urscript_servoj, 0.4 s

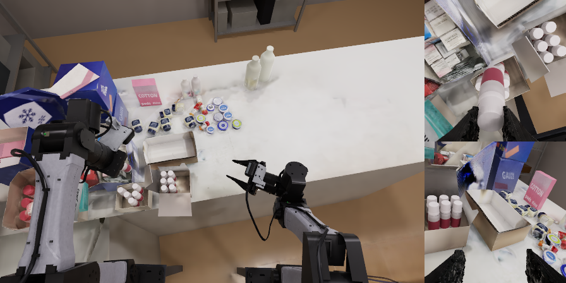R joints -1 88 25 46 -68 -30, 312 -79 156, 39 91 -12, 90 -35 26, 49. L joints 5 88 97 -88 4 26, 287 247 244, 17 -4 -98, -36 -93 -2, 20. Camera 52 -23 878, 44 1 -90, 3 -100 0
servoj([-0.0150, 1.5374, 0.4363, 0.8110, -1.1784, -0.5312]) # right
rq_move(122) # right
servoj([0.0889, 1.5441, 1.6895, -1.5428, 0.0637, 0.4514]) # left
rq_move(199) # left

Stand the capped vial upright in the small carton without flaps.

servoj([-0.0152, 1.5374, 0.4363, 0.8109, -1.1796, -0.5313]) # right
rq_move(120) # right
servoj([0.2349, 1.4076, 1.3836, -1.4885, 0.0088, 0.1518]) # left
rq_move(226) # left
